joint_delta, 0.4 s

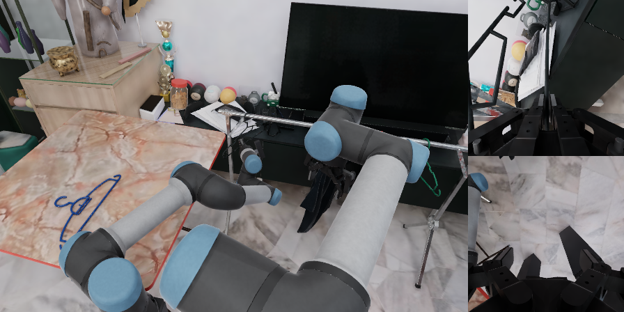R joints -204 -117 116 -89 -89 17, 329 -245 1069, 0 1 -100, -65 -76 -1, 85. L joints -208 3 36 -189 -46 52, 971 86 666, 88 32 -35, -22 -38 -90, 6. Camera -327 -107 1710, 75 14 -65, 18 -98 0

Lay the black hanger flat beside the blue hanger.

L494463548492509493494
